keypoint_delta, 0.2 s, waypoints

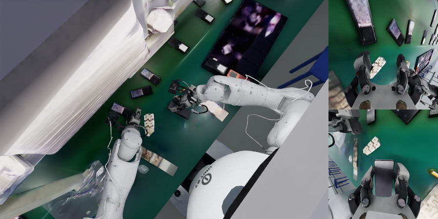R 48 877 196, -71 68 -16, 30 51 81, 56. L -148 878 152, -4 75 66, 46 -57 68, 71. Camera 952, 0 98 20, 100 0 0

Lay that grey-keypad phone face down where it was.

R490501494513526525505498497 L490499515490519491485508473
